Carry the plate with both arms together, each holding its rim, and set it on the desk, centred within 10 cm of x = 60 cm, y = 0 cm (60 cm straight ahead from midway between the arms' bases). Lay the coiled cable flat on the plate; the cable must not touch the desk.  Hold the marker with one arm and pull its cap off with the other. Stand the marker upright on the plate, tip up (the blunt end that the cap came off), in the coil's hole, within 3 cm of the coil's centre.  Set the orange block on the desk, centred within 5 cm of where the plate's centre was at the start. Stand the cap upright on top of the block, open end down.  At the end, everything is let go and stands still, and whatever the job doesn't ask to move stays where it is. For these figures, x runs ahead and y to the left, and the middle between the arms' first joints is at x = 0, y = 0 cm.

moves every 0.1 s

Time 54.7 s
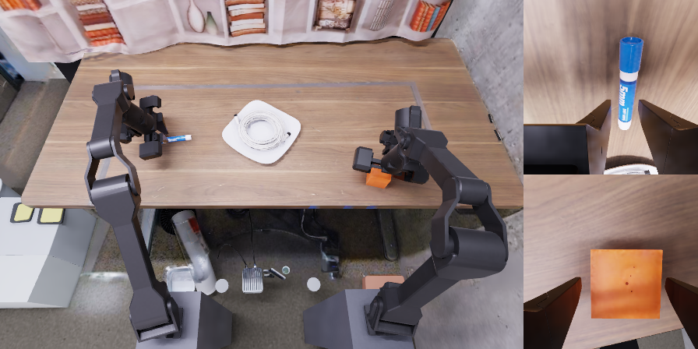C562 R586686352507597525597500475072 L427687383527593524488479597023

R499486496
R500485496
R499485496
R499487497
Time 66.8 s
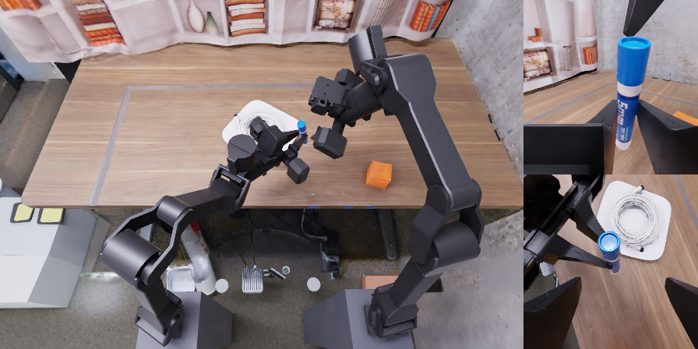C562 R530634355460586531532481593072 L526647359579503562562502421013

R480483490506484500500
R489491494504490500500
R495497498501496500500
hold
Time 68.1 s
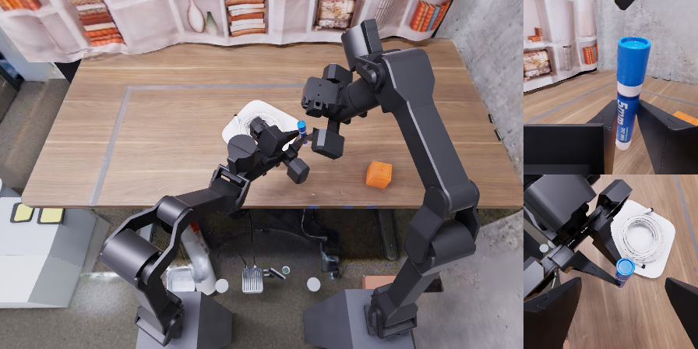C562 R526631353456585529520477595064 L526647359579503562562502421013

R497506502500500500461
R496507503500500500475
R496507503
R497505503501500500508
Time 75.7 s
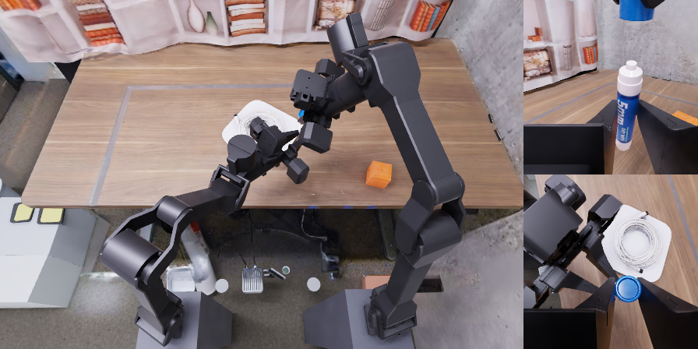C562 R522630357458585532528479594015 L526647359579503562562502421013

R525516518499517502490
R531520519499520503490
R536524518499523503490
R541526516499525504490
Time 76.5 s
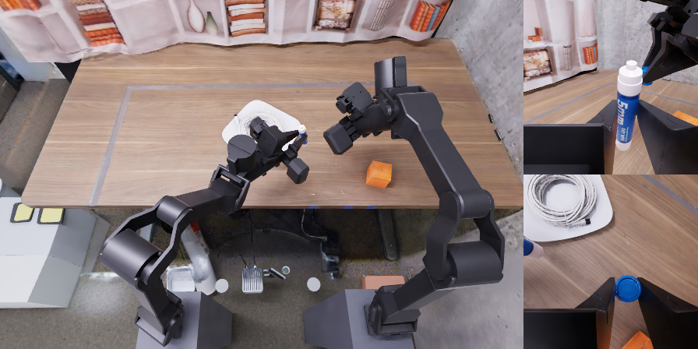C562 R555653367479582553583487554015 L526647359579503562562502421013

R549534495502529507490
R547533490502528506490
R544532486502526506490
R539530483503524506490
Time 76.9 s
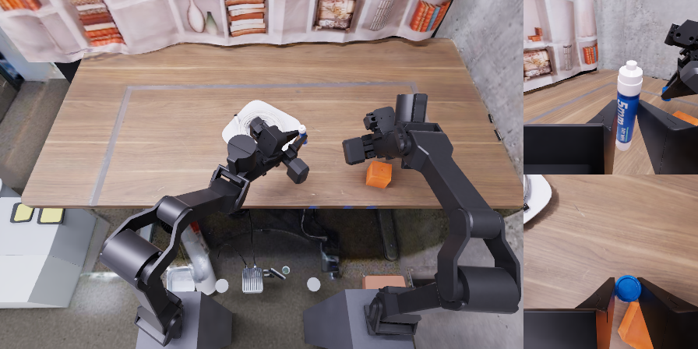C562 R574666362494580560598493518015 L526647359579503562562502421013

R534527482503522506490
R528523483503519505490
R523518485502515504490
R516513488502510503490
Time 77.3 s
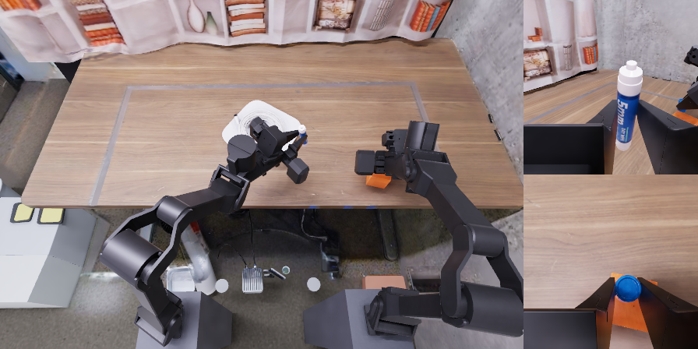C562 R584675355505578563600499493015 L526647359579503562562502421013

R509507493501506501490
R504502497
hold
hold
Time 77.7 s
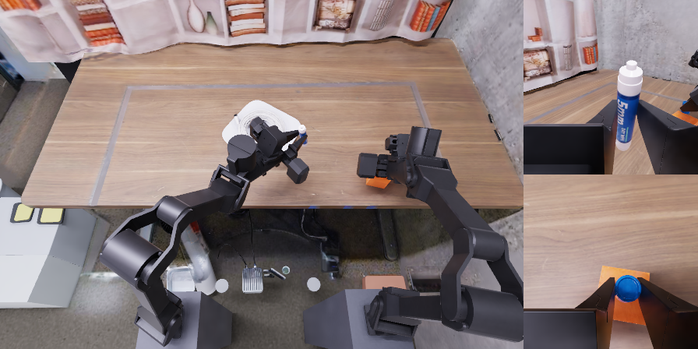C562 R586676354507577563599500490015 L526647359579503562562502421013

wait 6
R499502500
R500505500
R501506499
R501505500
R501505500
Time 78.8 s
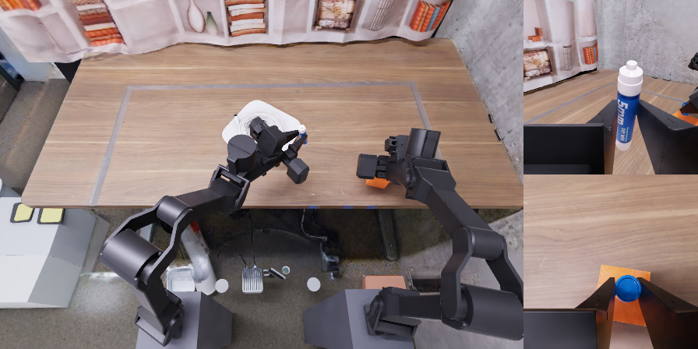C562 R586677354507577563599500490015 L526647359579503562562502421013

R500506500
R500506500
R500505500
R501505500
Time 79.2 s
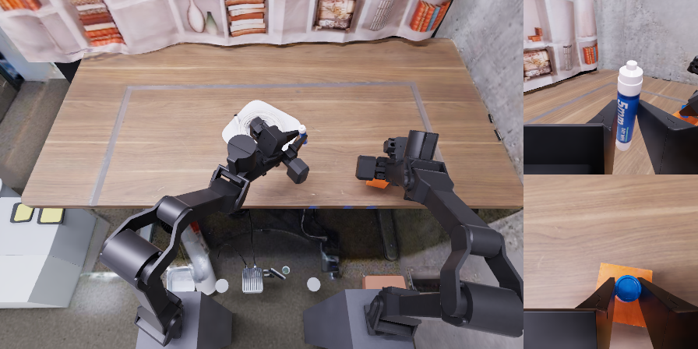C562 R586679354507577563599500490015 L526647359579503562562502421013

R501505500
R501505500
R500504499
hold
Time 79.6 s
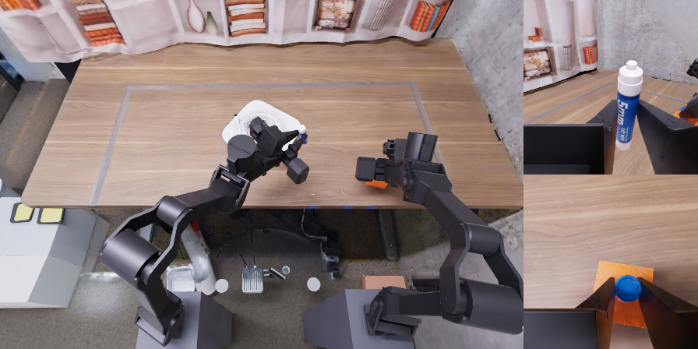C562 R586681354507577563599500489015 L526647359579503562562502421013

hold
hold
hold
R500501500500500500524
R501499500501500500524
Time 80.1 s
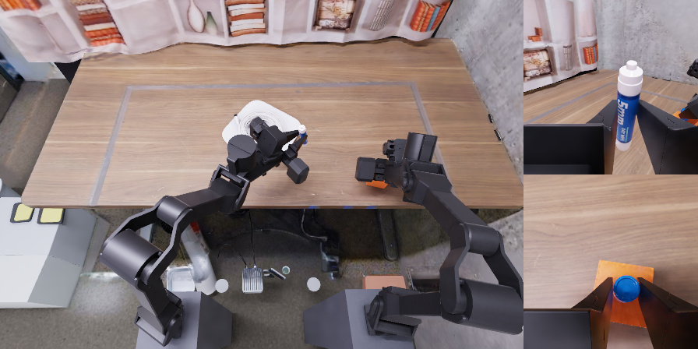C562 R586681354507577563599500489029 L526647359579503562562502421013

R500500500500500501520
hold
hold
hold
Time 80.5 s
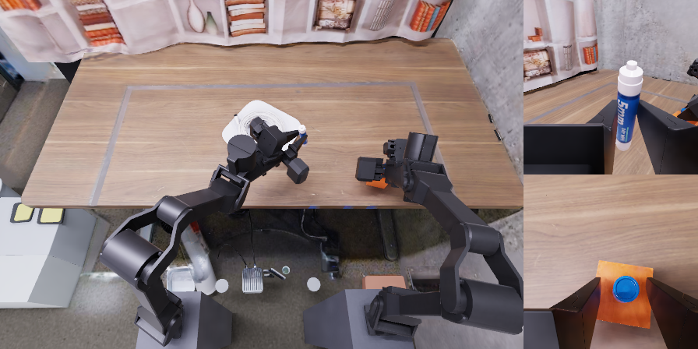C562 R586681354507577563599500489038 L526647359579503562562502421013

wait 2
R500495498
R499489496
R499486495
R499485495
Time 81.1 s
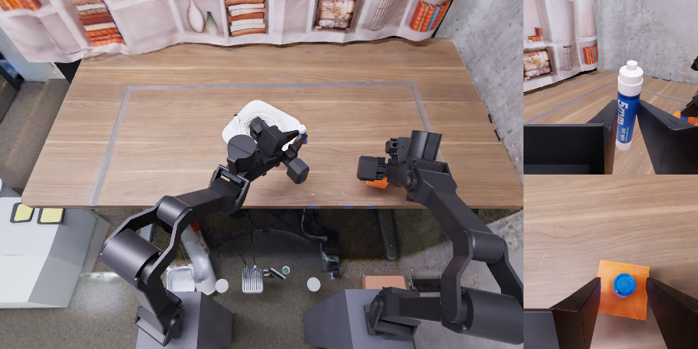C562 R586677353506578563599500489038 L526647359579503562562502421013

R499486495
R499485496
R500487495
R499485495
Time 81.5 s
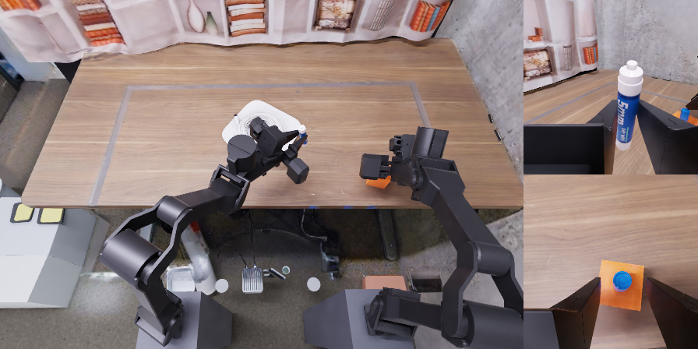C562 R586672351506578563599500489038 L526647359579503562562502421013

R500491497
R500497499
hold
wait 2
L495505513498496501490
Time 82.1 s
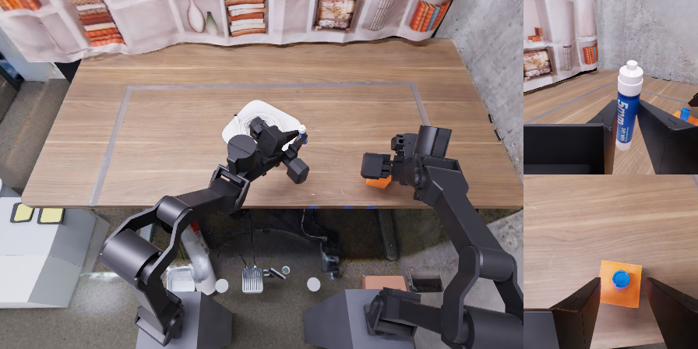C562 R586670350506577563599500489038 L526647360578503562562502422013

L481521545493486504490
L461539578487474508490
L444552591484468511490
L440552578485469511490
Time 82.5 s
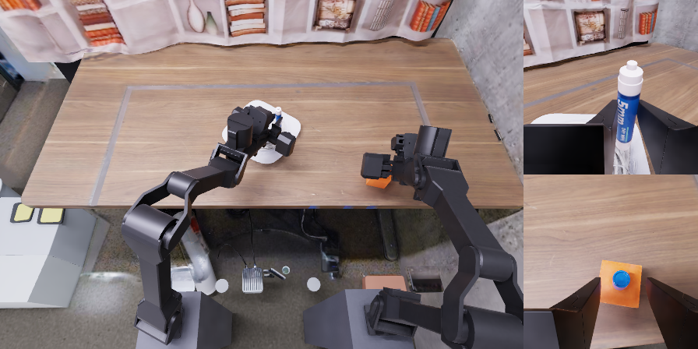C562 R586670350506577563599500489038 L509663387551524583585499448013

L455536550490479507490
L480516520496491503490
L497503504
hold
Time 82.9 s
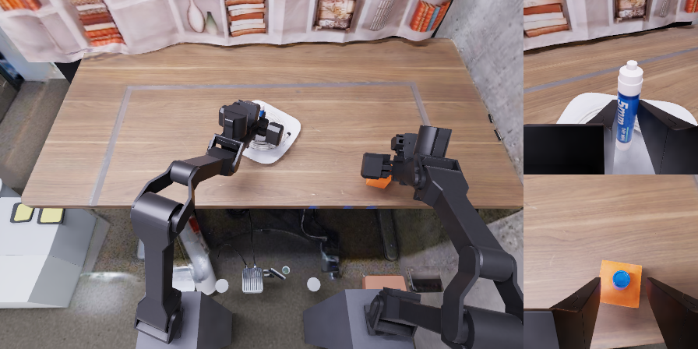C562 R586670350506577563599500489038 L500670396539531587591501459013

hold
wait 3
L501503500
L500507500
L500508500
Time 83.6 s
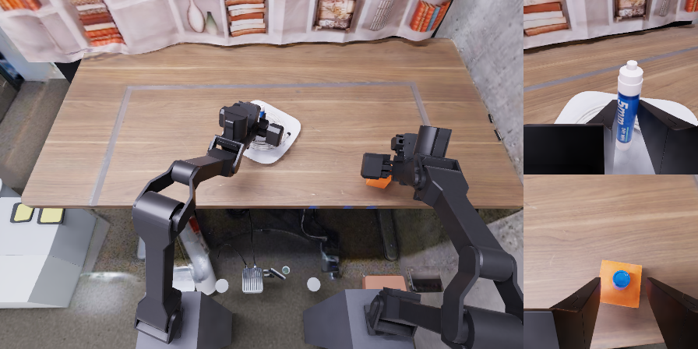C562 R586670350506577563599500489038 L500672396539531587591501459013

L500509500
L499507500
L500506499
L500505500
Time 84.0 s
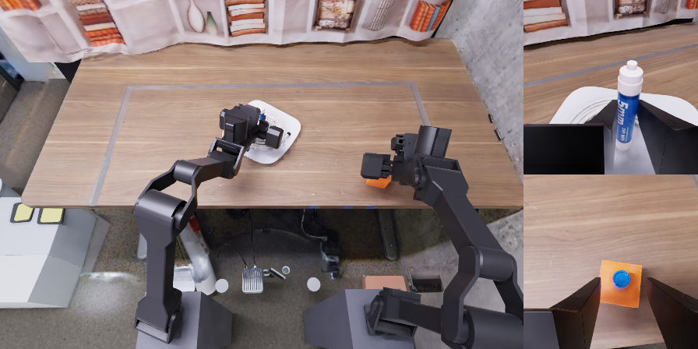C562 R586670350506577563599500489038 L500674396539531587591501459013

L500506500
L500505500
L501505500
L499505500
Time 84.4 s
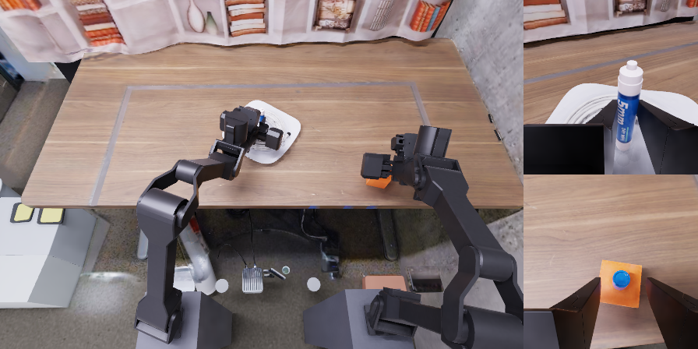C562 R586670350506577563599500489038 L500676396539531587591501459013

L500505500
L500506500
L500504500
L500506499
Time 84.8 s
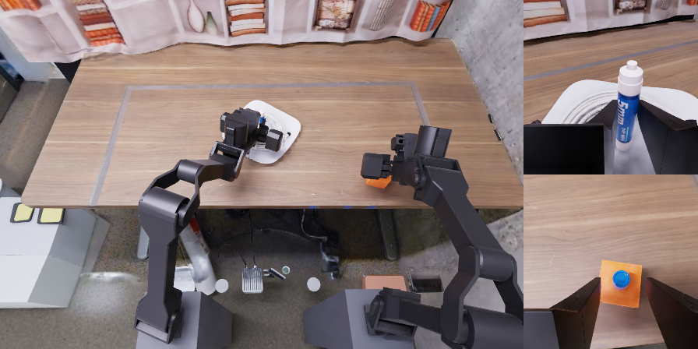C562 R586670350506577563599500489038 L500678396539531587591501459013

L501505500
L500505500
L500502499
hold
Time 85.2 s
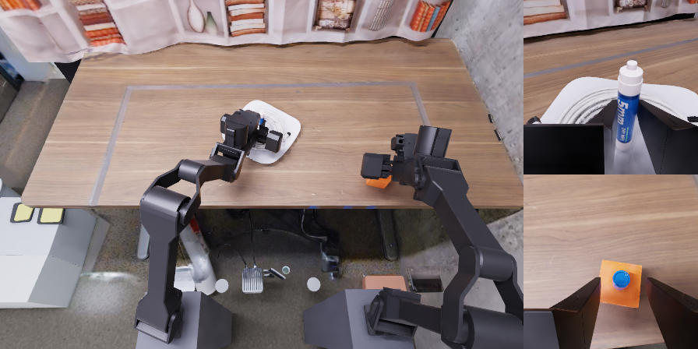C562 R586670350506577563599500489038 L500679396539531587591501459013

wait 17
L501499500500500500528
L500500501500500500528
L500501501500500500523
hold
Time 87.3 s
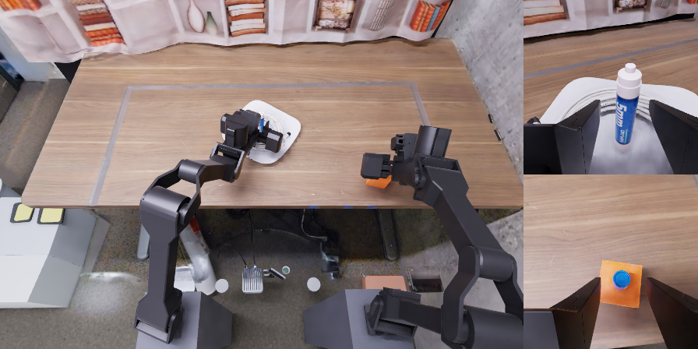C562 R586670350506577563599500489038 L500679396539531587591501459041

hold
hold
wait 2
L497496496
L497491493
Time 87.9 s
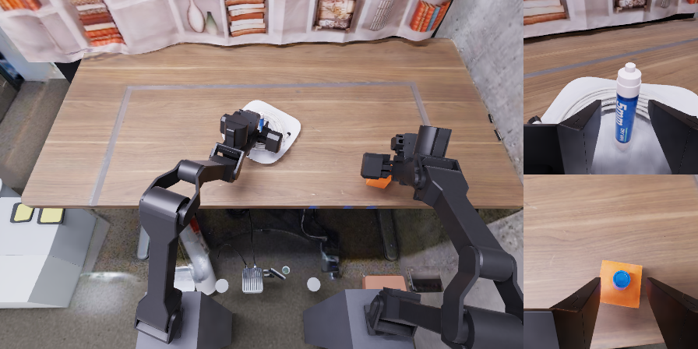C562 R586670350506577563599500489038 L500678395539531587591501459040

L496490491
L496490490
L495491490
L496490491
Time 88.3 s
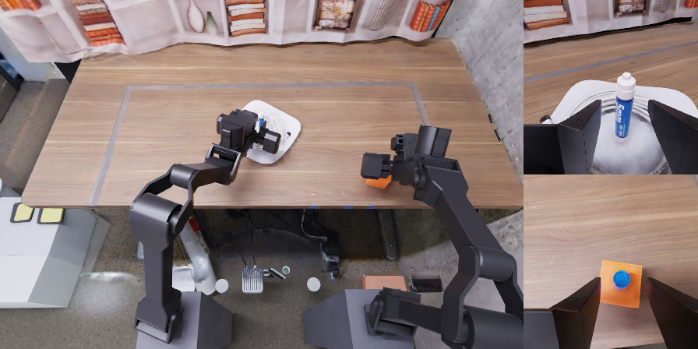C562 R586670350506577563599500489038 L498674391539531587591501459040

L497492491
L496490491
L496490491
L496491491
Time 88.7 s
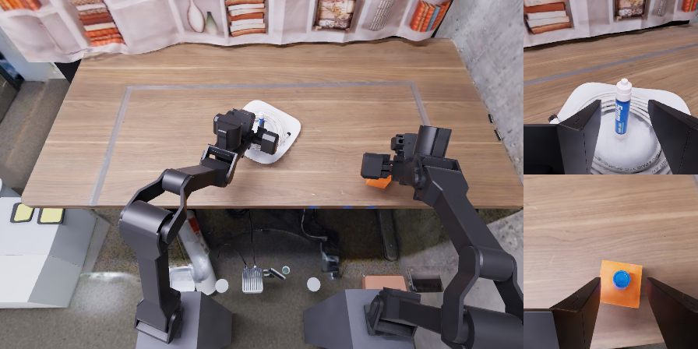C562 R586670350506577563599500489038 L496670388539531587591500459040

L497495494
L500498497
hold
hold
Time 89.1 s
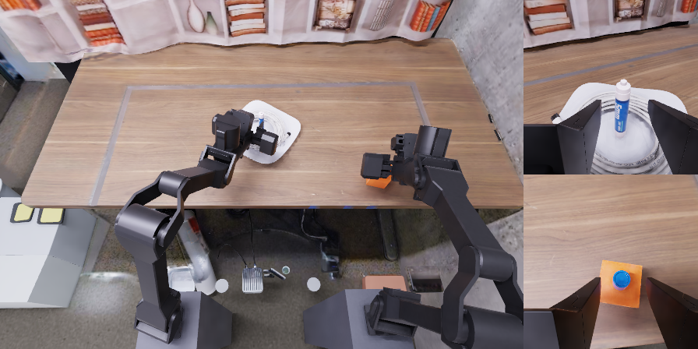C562 R586670350506577563599500489038 L496669387539531587591500459040

hold
hold
hold
hold
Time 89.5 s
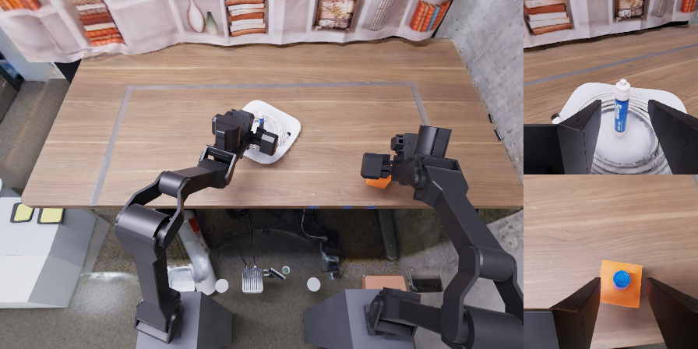C562 R586670350506577563599500489038 L496669387539531587591500459040

hold
hold
hold
hold
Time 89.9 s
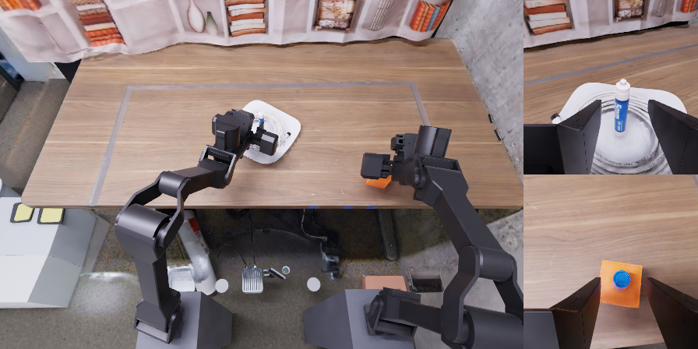C562 R586670350506577563599500489038 L496669387539531587591500459040

hold
hold
hold
hold
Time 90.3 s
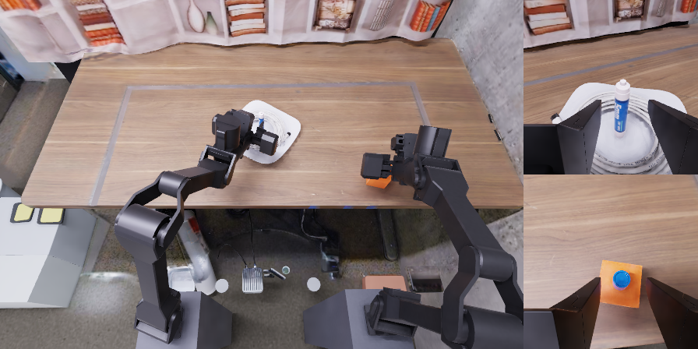C562 R586670350506577563599500489038 L496669387539531587591500459040

done
